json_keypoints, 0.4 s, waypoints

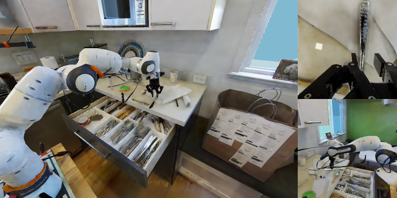R 792 -24 44, 8 -1 -100, 37 -93 4, 34. Camera 143 -556 535, 62 58 -53, 67 -74 -2
{"arm": {"points": [782.2, -23.0, 163.8, 781.6, 1.1, 43.2, 801.7, -48.7, 45.2]}}

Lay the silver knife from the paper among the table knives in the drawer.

{"arm": {"points": [782.0, -24.1, 136.5, 783.4, 0.0, 15.9, 804.9, -49.1, 18.3]}}
